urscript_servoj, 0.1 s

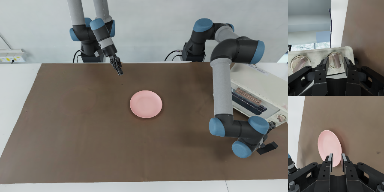R joints -174 -95 152 -189 -71 70, 377 -151 157, 58 40 -71, -58 -40 -71, 18. L joints -187 -22 37 -37 -40 291, 697 652 77, -50 83 -24, 6 -25 -97, 32. Camera 1043 -41 890, -56 3 -83, 3 100 2
servoj([-3.0300, -1.6541, 2.6608, -3.3008, -1.2336, 1.2132]) # right
rq_move(200) # right
servoj([-3.2663, -0.3870, 0.6492, -0.6518, -0.6932, 5.0844]) # left
rq_move(159) # left

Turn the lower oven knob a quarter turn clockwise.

rq_move(201) # right
servoj([-3.2848, -0.3832, 0.6422, -0.6259, -0.6756, 5.0720]) # left
